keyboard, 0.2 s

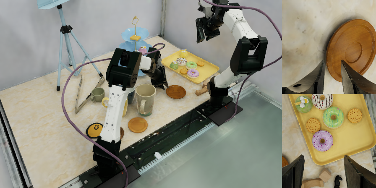R 316 553 1052, -25 71 66, 93 0 36, 52. L 130 761 919, 52 74 43, 84 -52 -13, 21. Camera 797, 0 66 75, 100 0 0

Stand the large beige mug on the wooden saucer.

L> a8 r37 s14 i3 j5
